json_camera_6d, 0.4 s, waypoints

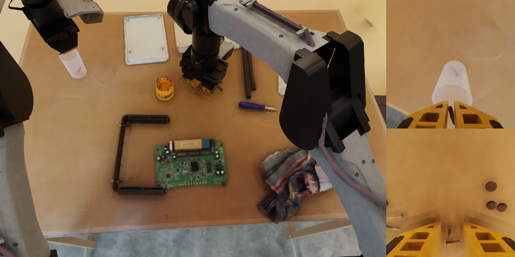R 22 -105 666, -3 44 90, 86 47 -20, 21. L -283 -186 609, -3 38 92, 60 75 -28, 4. Camera 562, 2 -44 -90
{"right": {"position": [0.022, -0.105, 0.666], "rotation": [0.513, -0.765, 0.389, 0.858, 0.472, -0.203], "gripper": 0.021}, "left": {"position": [-0.283, -0.186, 0.609], "rotation": [0.801, -0.543, 0.252, 0.598, 0.750, -0.284], "gripper": 0.004}}

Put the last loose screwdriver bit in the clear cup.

{"right": {"position": [0.021, -0.103, 0.668], "rotation": [0.512, -0.764, 0.393, 0.859, 0.469, -0.205], "gripper": 0.018}, "left": {"position": [-0.283, -0.187, 0.608], "rotation": [0.801, -0.544, 0.251, 0.598, 0.751, -0.282], "gripper": 0.000}}
